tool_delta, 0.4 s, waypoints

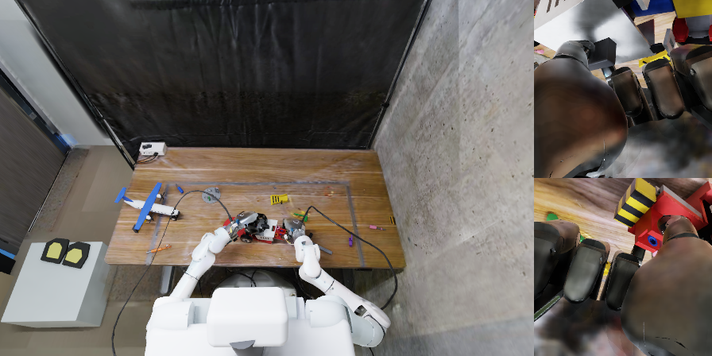R 103 1292 539, -24 97 6, -25 0 -97, 24, tips -27 -144 238, -26 -178 239, -7 -144 142, 13 -146 138, 32 -150 128. L 17 1274 561, 71 70 -9, 13 -1 99, 11, tips -29 158 228, -31 178 229, -12 152 144, 5 158 133, 24 162 123. Camera 1373, 2 83 55, 100 -2 0

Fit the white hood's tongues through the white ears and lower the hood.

R500500500500500500476i500500500l500500500 L508501497500500499489t500499500i500500500m500500500
